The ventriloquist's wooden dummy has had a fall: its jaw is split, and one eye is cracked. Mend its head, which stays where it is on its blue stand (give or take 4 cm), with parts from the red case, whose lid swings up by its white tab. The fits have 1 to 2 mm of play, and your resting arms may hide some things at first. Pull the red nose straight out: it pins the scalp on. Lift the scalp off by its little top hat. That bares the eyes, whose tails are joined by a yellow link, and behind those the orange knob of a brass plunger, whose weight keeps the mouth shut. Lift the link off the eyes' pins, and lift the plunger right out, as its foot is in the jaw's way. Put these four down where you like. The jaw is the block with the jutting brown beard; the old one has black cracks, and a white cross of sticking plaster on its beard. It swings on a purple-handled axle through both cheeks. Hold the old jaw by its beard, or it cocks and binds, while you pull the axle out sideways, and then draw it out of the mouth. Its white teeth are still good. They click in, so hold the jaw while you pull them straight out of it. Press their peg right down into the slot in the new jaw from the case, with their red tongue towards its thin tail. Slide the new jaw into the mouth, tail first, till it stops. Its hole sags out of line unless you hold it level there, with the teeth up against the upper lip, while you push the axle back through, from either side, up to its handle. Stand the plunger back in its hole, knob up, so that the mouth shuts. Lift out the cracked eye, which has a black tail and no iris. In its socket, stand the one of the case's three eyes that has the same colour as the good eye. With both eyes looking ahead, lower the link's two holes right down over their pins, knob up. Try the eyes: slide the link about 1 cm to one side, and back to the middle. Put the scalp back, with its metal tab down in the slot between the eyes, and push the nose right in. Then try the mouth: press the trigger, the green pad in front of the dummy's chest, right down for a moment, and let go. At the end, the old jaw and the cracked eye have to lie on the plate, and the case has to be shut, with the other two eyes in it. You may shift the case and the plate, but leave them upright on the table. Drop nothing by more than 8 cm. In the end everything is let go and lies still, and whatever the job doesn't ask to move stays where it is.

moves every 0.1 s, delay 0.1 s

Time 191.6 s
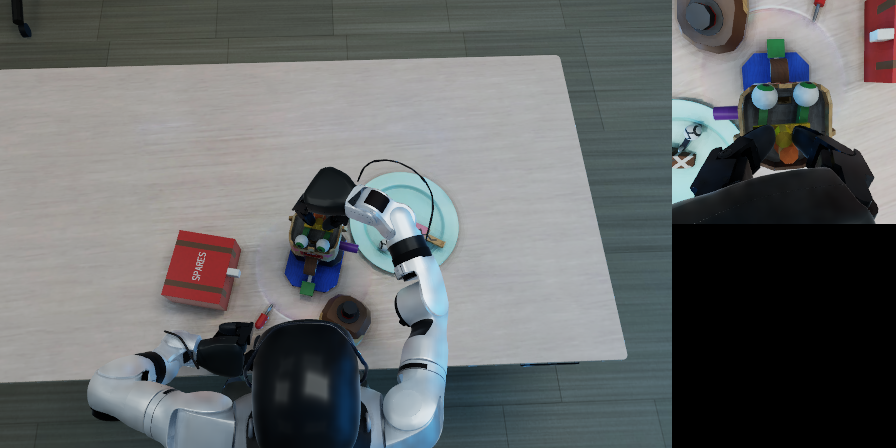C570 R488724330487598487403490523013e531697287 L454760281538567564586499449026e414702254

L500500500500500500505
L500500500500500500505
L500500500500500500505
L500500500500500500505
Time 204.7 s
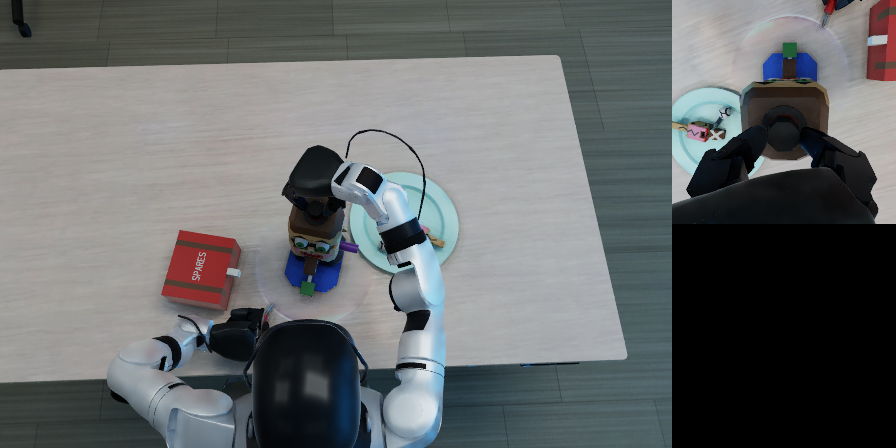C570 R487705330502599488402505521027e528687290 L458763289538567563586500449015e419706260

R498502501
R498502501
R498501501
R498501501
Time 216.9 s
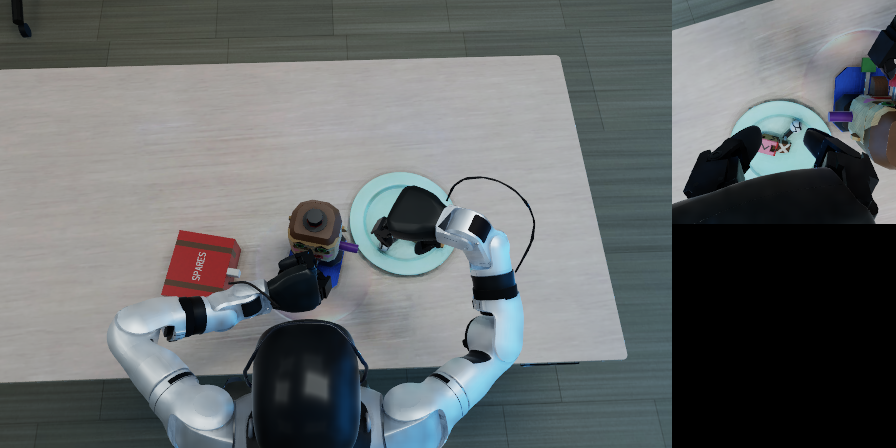C570 R525706314500600491402502520036e557693273 L483735310512569571599500484015e422692274

R500500500500500500505 L500499509
R500500500500500500505 L500500509
R500500500500500500505 L500500510
R500500500500500500505 L500499510
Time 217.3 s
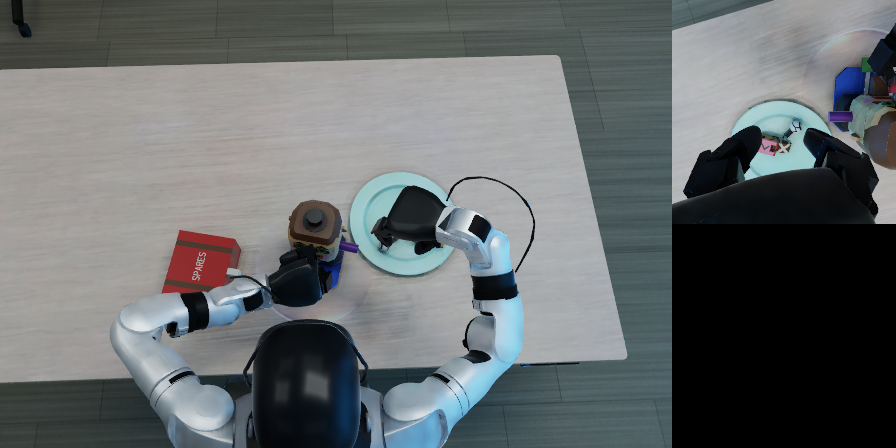C570 R525706314500600491402502520036e557693273 L484735312512569571599500484015e423692275

R500500500500500500505 L500499509
R500500500500500500505 L500499507
R500500500500500500505 L500499506
R500500500500500500505 L500499505
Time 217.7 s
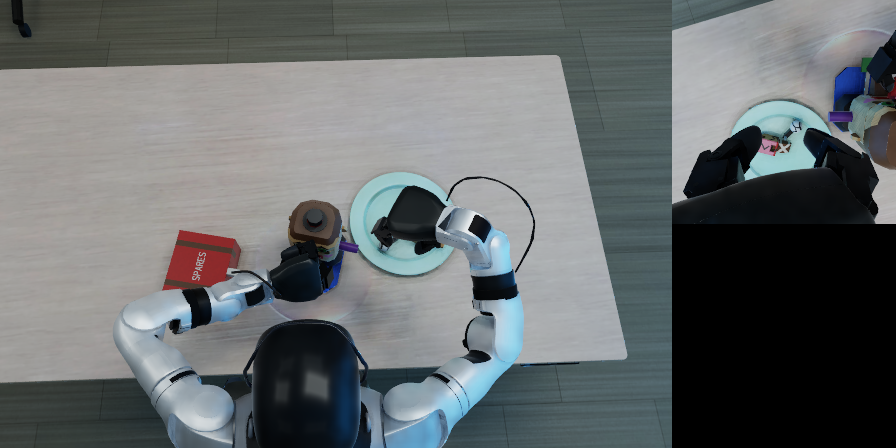C570 R525706314500600491402502520036e557693273 L484735314512570571599500484015e424692276

R500500500500500500505 L499499504
R500500500500500500505 L499499503
R500500500500500500505 L499499503
R500500500500500500505 L499499503
R500500500500500500505 L499499503
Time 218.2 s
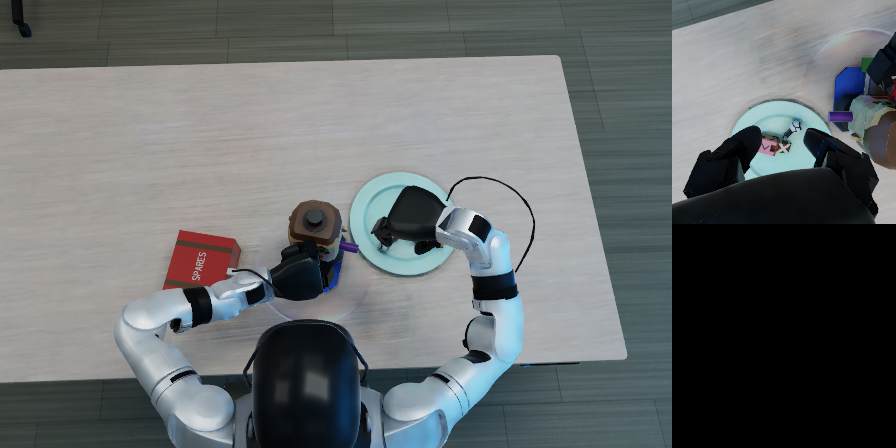C570 R525706314500600491402502520036e557693273 L484735314512570571599500484015e424692276

R500500500500500500505 L499499503
R500500500500500500505 L500500500500500500490
R500500500500500500505 L500500500
R500500500500500500505
R500500500500500500505
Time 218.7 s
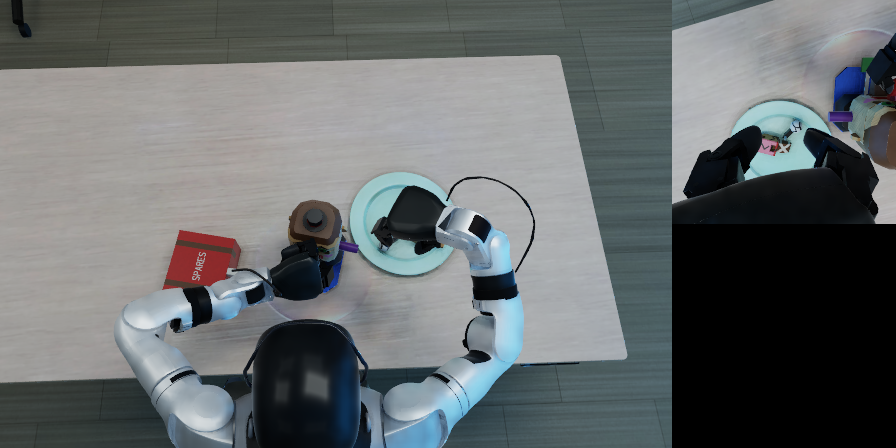C570 R525706314500600491402502520036e557693273 L484735314512570571599499484015e425692276

R500500500500500500505 L500500501500500500519
R500500500500500500505 L500500501500500500519
R500500500500500500505 L500500500500500500516
R500500500500500500505 L500501498500500500510
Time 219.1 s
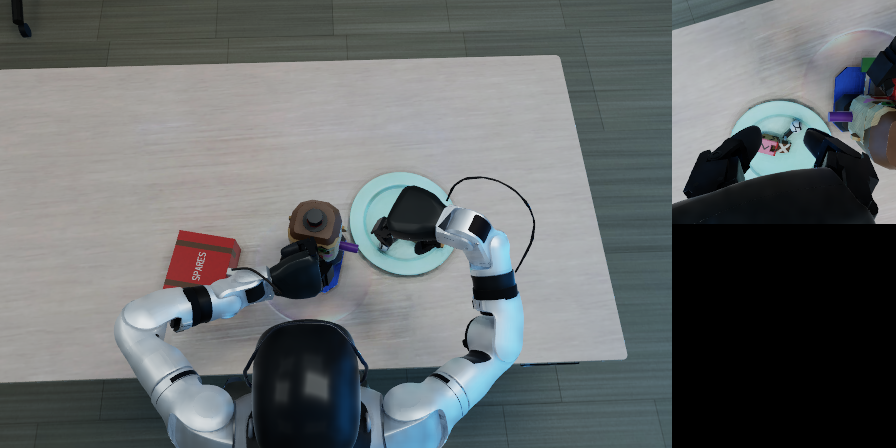C570 R525706314500600491402502520036e557693273 L484734315512569571599500484021e425692276

R500500500500500500505 L500501498500500500508
R500500500500500500505 L500501498499500500507
R500500500500500500505 L500502498499500501506
R500500500500500500505 L500502498499500501506
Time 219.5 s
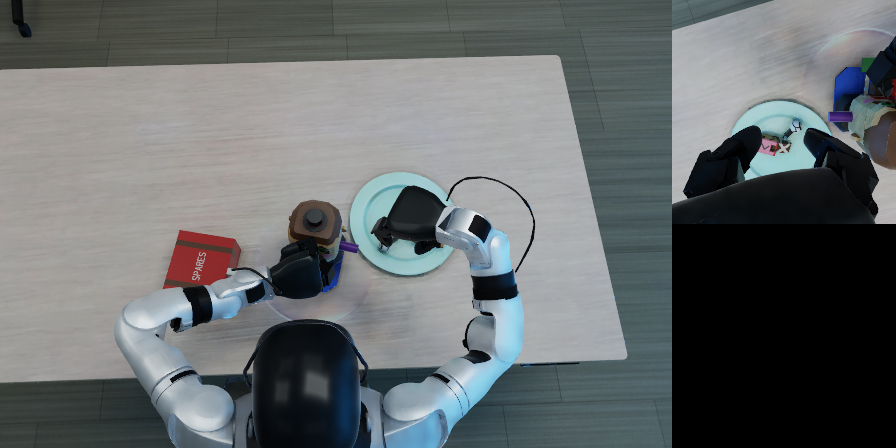C570 R525706314500600491402502520036e557693273 L484734315512569571599499484024e424692276

R500500500500500500505 L498502492500500500505
R500500500500500500505 L497502485500500500505
R500500500500500500505 L496502479501499500505
R500500500500500500505 L496501476503499500505
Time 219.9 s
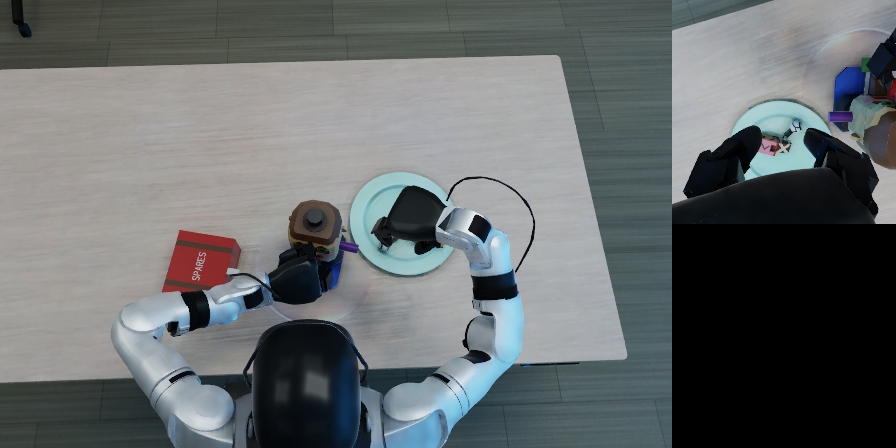C570 R525706314500600491402502520037e557693273 L482736310510570570599500486024e423695273

R500500500500500500505 L497513477505495500495
R500500500500500500505 L499522481508493499495
R500500500500500500505 L501517489507495499500
R500500500500500500505 L499516500508494500488
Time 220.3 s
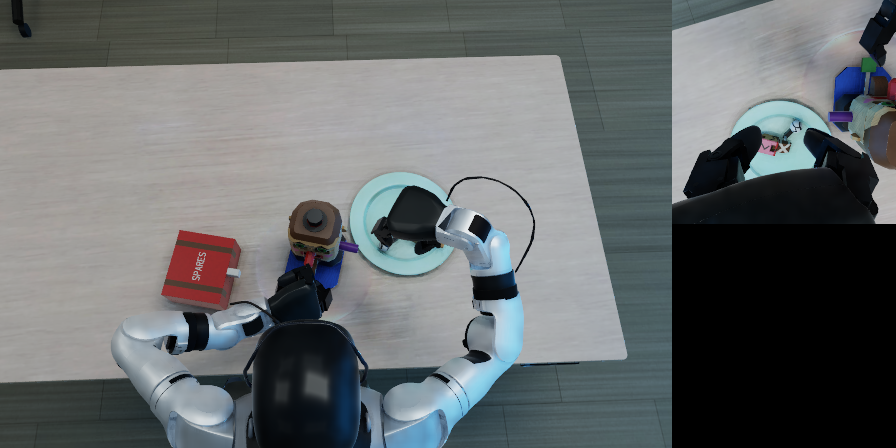C570 R525706314500600491402502520037e557693273 L482741303506567574600499492024e423700270

R500500500500500500505 L499518504506494500488
R500500500500500500505 L499520503506494500492
R500500500500500500505 L497517504505495501500
R500500500500500500505 L498514502505496501500
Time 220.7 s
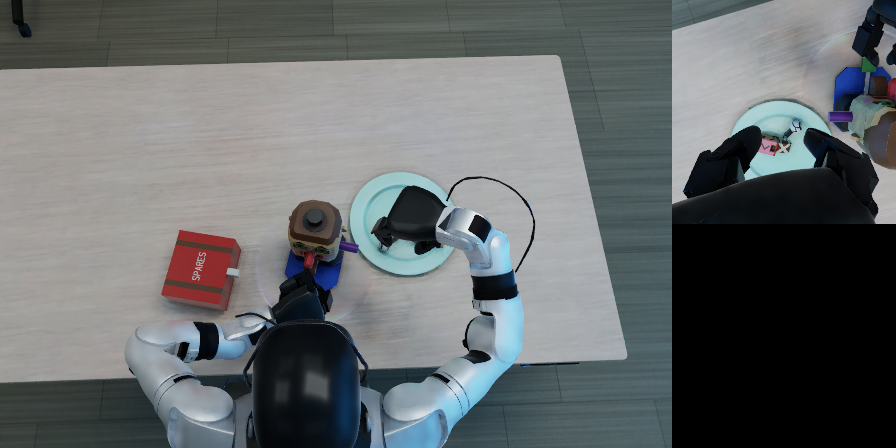C570 R525706314500600491402502520037e557693273 L482747305501562579600499500014e425706269

R500500500500500500505 L499509501503498501500
R500500500500500500505 L499507500502499501488
R500500500500500500505 L500507500502499501488
R500500500500500500505 L500509499502498500494
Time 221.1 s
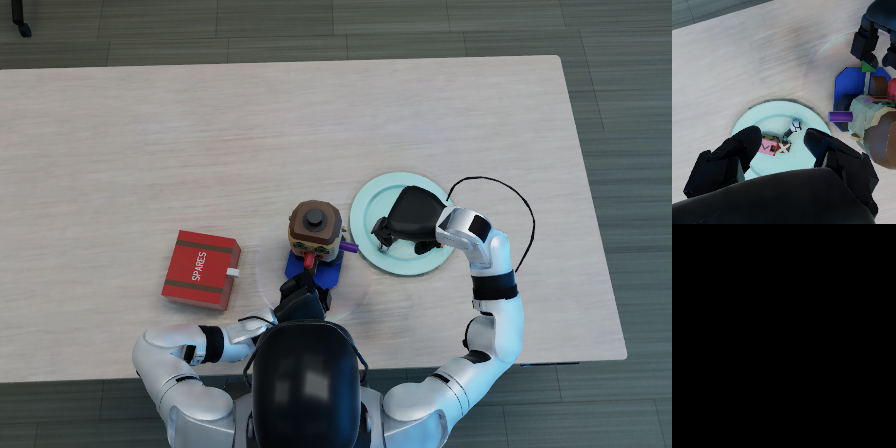C570 R525706314500600491402502520037e557693273 L482750306498560580600500503000e428708268

R500500500500500500505 L500509500503498500500e509505503
R500500500500500500505 L499509501503498500500e510504504
R500500500500500500505 L499508499
R500500500500500500505 L497506498
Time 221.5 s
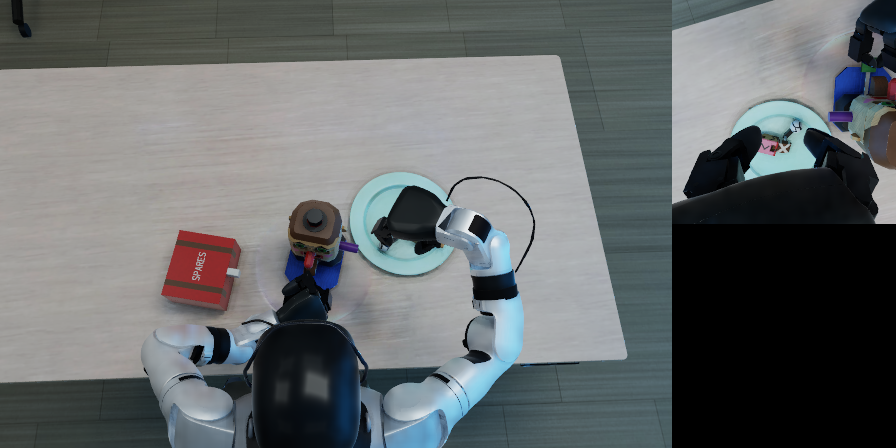C570 R525706314500600491402502520037e557693273 L482753306496557582600500505000e430710269

R500500500500500500505 L499503498
R500500500500500500505 L500502498
R500500500500500500505 L500502498
R500500500500500500505 L501502497
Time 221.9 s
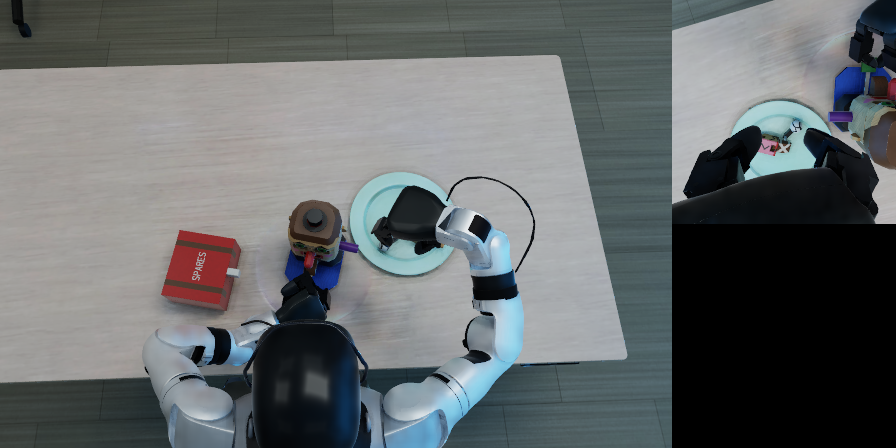C570 R525706314500600491402502520037e557693273 L482753306496557582600500506000e430710269

R500500500500500500505 L500502498
R500500500500500500505
R500500500500500500505
R500500500500500500505
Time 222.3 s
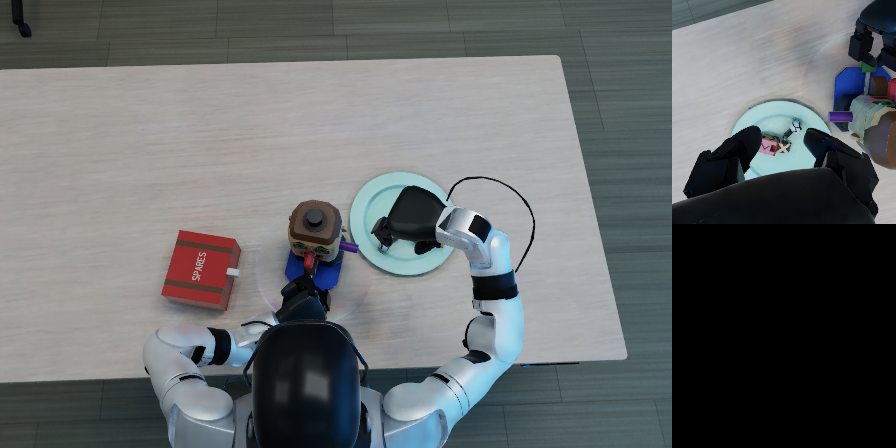C570 R525706314500600491402502520037e557693273 L482753306496557582600500505000e431711268

R500500500500500500505
R500500500500500500505 L501504499
R500500500500500500505 L501507499
R500500500500500500505 L500509500
R500500500500500500505 L499510501
R500500500500500500505 L499509501
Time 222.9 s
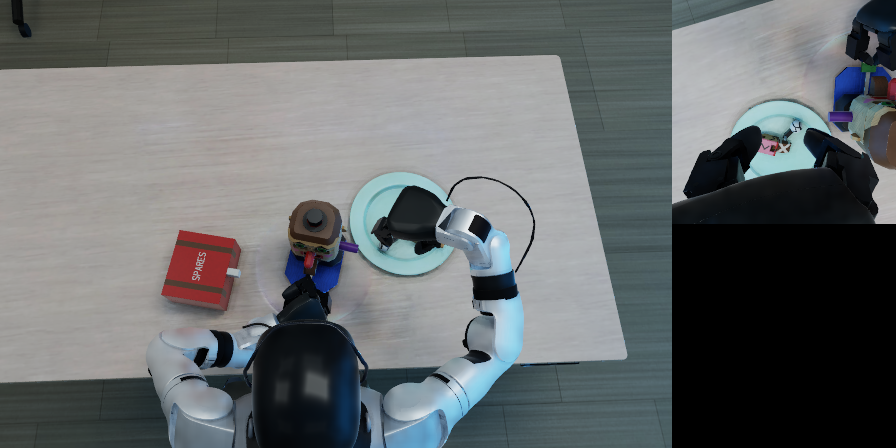C570 R525706314500600491402502520037e557693273 L482756305496557582600500505000e432712267

R500500500500500500505 L499508501
R500500500500500500505 L499506501
R500500500500500500505 L498506500
R500500500500500500505 L498507500
